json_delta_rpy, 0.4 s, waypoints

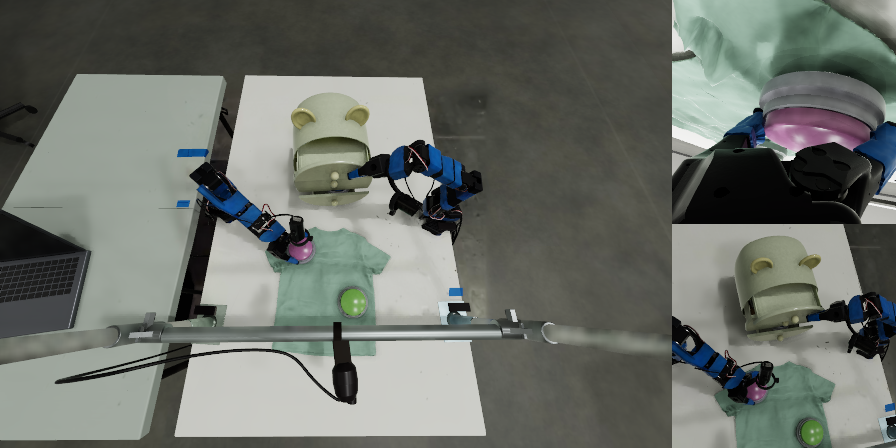R 21 -60 204, 5 77 -64, -49 58 66, 0. L -157 91 35, -39 -55 -74, 90 -39 -19, 77. Camera -275 -21 671, 33 1 -94, 6 -100 1

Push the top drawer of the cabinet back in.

{"right": {"position": {"x": 46.0, "y": 7.7, "z": 0.3}, "rotation": {"roll": 0.1, "pitch": 0.1, "yaw": -8.1}}, "left": {"position": {"x": -1.2, "y": -0.5, "z": 7.6}, "rotation": {"roll": 0.7, "pitch": -0.5, "yaw": 0.0}, "grip": 0.81}}
